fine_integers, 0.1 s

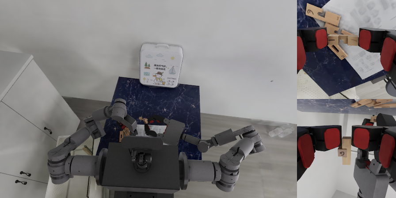R 389 6 132, 40 89 -20, -92 39 -11, 2. L 338 142 69, 2 -1 -100, -62 -78 0, 45. Camera -156 -29 1333, 54 2 -84, 4 -100 1
38880,571,13210,-10823,14870,7407,214,33847,14191,6888,29638,-10356,279,4484

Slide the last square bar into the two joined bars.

38798,485,12978,-10852,14888,7423,0,36396,15280,7660,30871,-4314,206,3461
